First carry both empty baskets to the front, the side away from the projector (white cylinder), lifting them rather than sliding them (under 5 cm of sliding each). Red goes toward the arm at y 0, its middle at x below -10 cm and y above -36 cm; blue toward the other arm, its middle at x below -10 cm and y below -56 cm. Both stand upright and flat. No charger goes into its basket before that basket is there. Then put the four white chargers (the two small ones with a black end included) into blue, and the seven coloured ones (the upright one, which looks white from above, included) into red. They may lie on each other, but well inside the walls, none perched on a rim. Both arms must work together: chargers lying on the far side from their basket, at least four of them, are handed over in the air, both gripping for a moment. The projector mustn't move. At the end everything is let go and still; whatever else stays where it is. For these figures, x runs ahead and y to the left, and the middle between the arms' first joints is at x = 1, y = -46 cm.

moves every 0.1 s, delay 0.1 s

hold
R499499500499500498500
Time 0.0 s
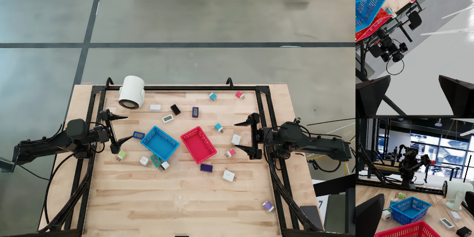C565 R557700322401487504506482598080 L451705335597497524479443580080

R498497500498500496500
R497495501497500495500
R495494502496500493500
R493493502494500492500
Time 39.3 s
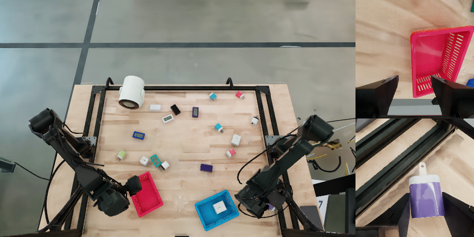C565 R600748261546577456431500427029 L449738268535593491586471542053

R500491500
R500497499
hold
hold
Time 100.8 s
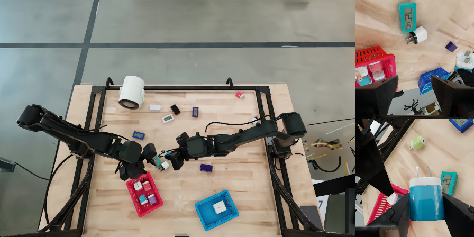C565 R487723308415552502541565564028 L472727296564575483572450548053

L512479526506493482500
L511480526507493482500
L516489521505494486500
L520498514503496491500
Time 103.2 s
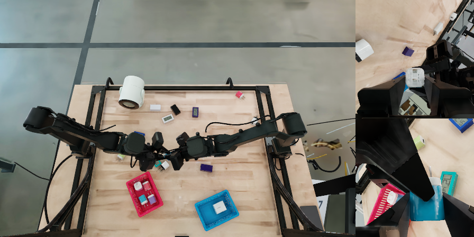C565 R488724308415552502541565564028 L490724309585552499546426549028

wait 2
R499500500500500500527
R500500499500499500527
R504496500500500500524
R510495500500500500506
R512494501
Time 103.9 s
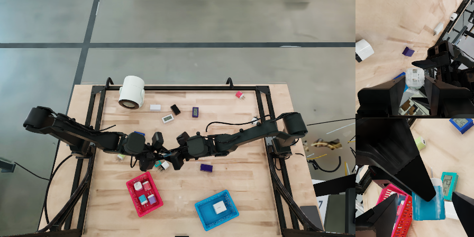C565 R488722308415552502541565564054 L490724309585552499546426549028

R512494500
R512493499
R513493500
R508497500
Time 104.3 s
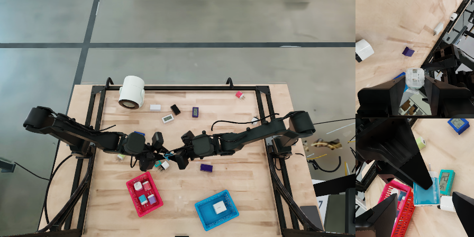C565 R493719308414552502541565564054 L490724309585552499546426549028

R503500500
hold
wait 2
L496506492497504506490
L491511484494508511490
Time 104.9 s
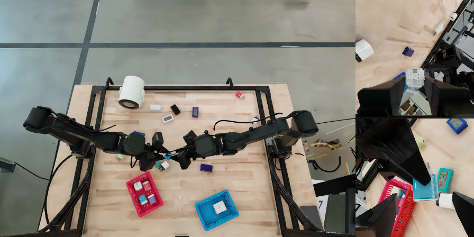C565 R494719308415552502541565564054 L490724309585553499547426548028

L488513481492510514490
L486512482491509514490
L485508482490508514490
L483507482490508514490
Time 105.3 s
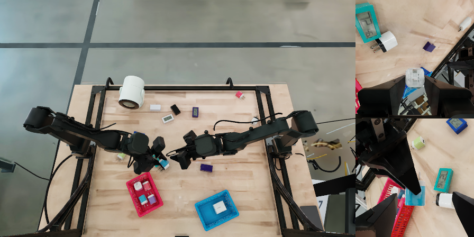C565 R494719308415552502541565564054 L484729302572567483565442549028

L481505482490508514490
L480504483490507514490
L479502484490506514490
L478500484490506514490
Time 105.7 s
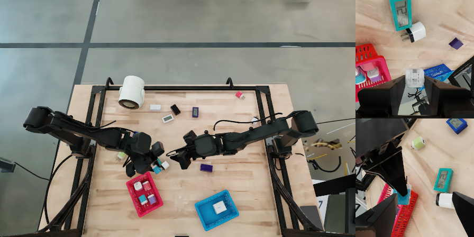C565 R494719308415552502541565564054 L476731295555576466580464548028

L477497484489506514490
L476496484489505515490
L478499484489504514490
L480502483490503514490
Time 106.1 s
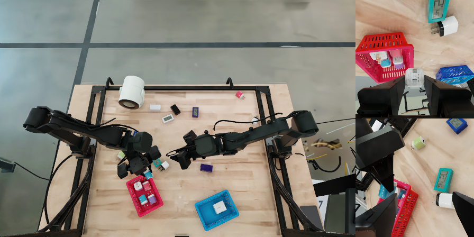C565 R494719308415552502541565564054 L467729289536579451588488546028

L490515485494502509490
L498525487497501504490
L503528491
L504523493
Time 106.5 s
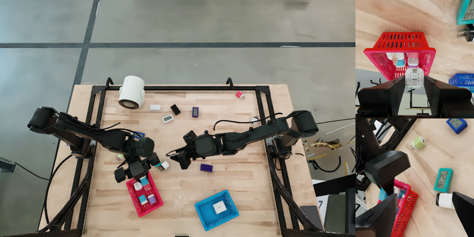C565 R494719308415552502541565564054 L463735283527579445590501544028

L502512496
L501508497
L501507498
L500506499500500500514
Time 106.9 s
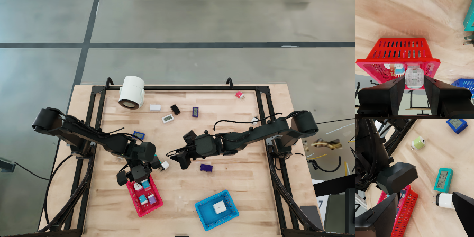C565 R494719308415552502541565564054 L464741281527579444590501544028

L500503499500500500509
L500496502500500500507
L499490504
L498483506500500500517
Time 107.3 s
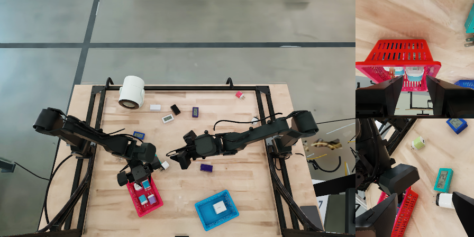C565 R494719308415552502541565564054 L464741282527579445590501544037

L497481506500500500517
L498488503500500500511
L499496501
hold
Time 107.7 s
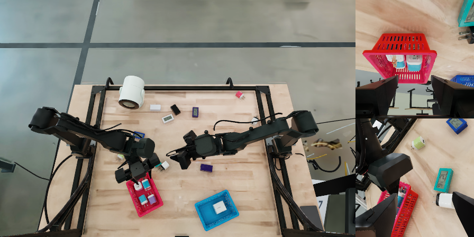C565 R494719308415552502541565564054 L463735283526579444590501544053

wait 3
R500500504499501499500
R501503513497504498500
R502506525494508497500
R504509538491513496500
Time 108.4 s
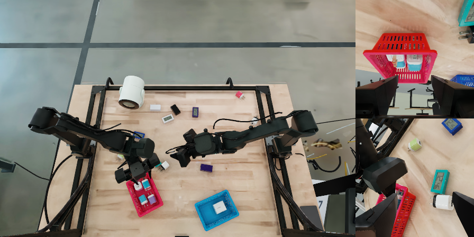C565 R495719311416554503544566561054 L463735283526579444590501544054

R507511550487518495500
R512513559484522494500
R518515565481525493500
R525516570479528494500
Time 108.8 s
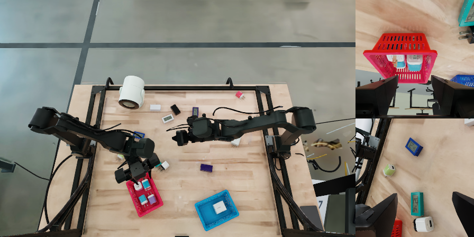C565 R498724333423562515563571533054 L463735283526579444590501544054

R532516575478532495500
R541517575476535496500
R549518572475538497500
R555517569474540498500
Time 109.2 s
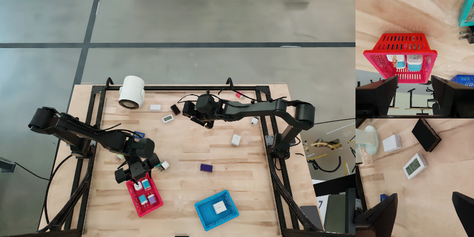C565 R512730363437573527570568479054 L463735283526579444590501544054

R561517563474541500500
R565516556475542501500
R568514549475544502500
R569512541476544503500
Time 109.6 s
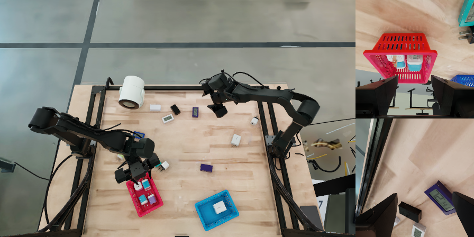C565 R538737388456584531540550423054 L463735283526579444590501544054

R568511532478542504500
R566510524480540505500
R561508517482539505500
R555506512483536505500
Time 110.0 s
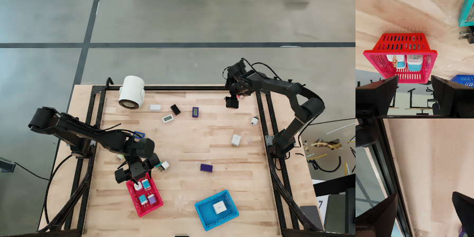C565 R565741401469591527484524404054 L463735283526579444590501544054

R549505506485532504500
R541504504488527504500
R532503501491522503500
R523502500493516502500
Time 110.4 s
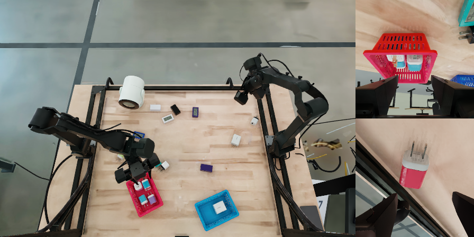C565 R585743404476595522444505417054 L463735283526579444590501544054

R513501499496509502500
R505500500499503501500
hold
hold
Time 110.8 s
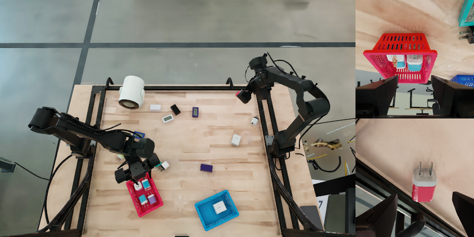C565 R590744403476595520435499424054 L463735283526579444590501544054

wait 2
R498504501500501500500
R497509502
R497512503500502500500
R497513502
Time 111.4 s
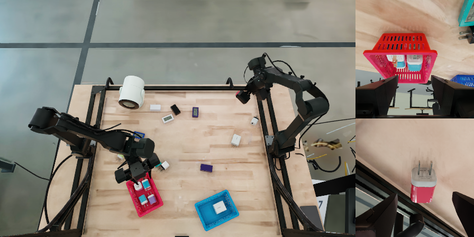C565 R589746404476595520435499424054 L463735283526579444590501544054

R497513502500502500500
R497513503
R497512503500502500500
R497511502
